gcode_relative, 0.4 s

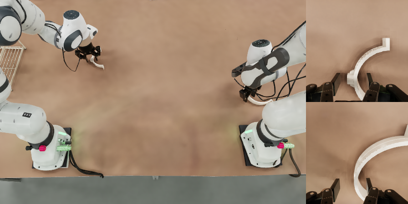R 211 -511 27, -29 -18 -94, 54 -84 0, 53. L 477 366 17, 0 0 -100, 20 -98 0, 52. Camera -257 -4 1103, 39 1 -92, -1 -100 -1

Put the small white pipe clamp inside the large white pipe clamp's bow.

T1 G91 G1 X0.4 Y-0.4 Z0.3 A0.1 B0.2 C-0.1 S10.9
T2 G91 G1 X0.0 Y0.0 Z0.0 A0.0 B0.0 C0.0 S10.6
